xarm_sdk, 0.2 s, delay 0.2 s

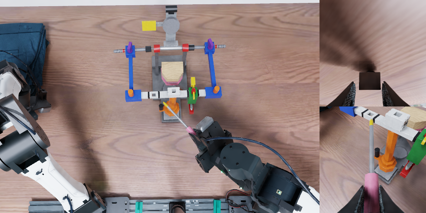R 189 -36 197, 66 57 -49, 65 -76 1, 13. L 268 518 31, -31 36 -88, -75 -66 -1, 26. Camera 22 55 891, 33 0 -94, -1 -100 0
right.set_servo_cartesian([188.9, -36.2, 197.1, 179.4, -60.6, 41.4])
right.set_gripper_position(126)
left.set_servo_cartesian([267.6, 517.6, 30.8, -179.5, 28.5, -48.4])
left.set_gripper_position(246)

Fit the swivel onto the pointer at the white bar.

right.set_servo_cartesian([189.0, -36.2, 197.0, 179.4, -60.6, 41.4])
right.set_gripper_position(0)
left.set_servo_cartesian([267.0, 517.3, 30.4, -179.5, 28.5, -48.4])
left.set_gripper_position(68)
